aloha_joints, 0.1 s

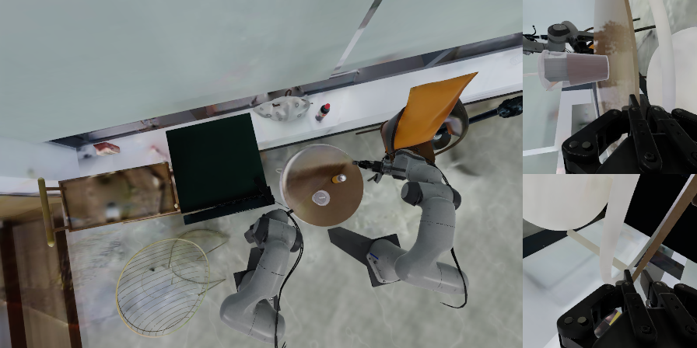R joints -27 92 -10 -75 89 104 -105, 516 -462 514, 44 80 -40, -23 53 81, 18. L joints -35 92 10 -111 -140 78 96, 295 41 519, 27 -93 -23, -6 22 -97, 9. Camera 441 215 2034, 9 -2 -100, -23 -97 0
[-0.616, 1.609, 0.167, -1.940, -2.447, 1.366, 1.678, 0.10, -0.475, 1.605, -0.178, -1.302, 1.557, 1.821, -1.827, 0.21]

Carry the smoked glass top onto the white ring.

[-0.597, 1.660, 0.117, -1.898, -2.546, 1.397, 1.710, 0.00, -0.474, 1.647, -0.170, -1.254, 1.556, 1.818, -1.822, 0.00]
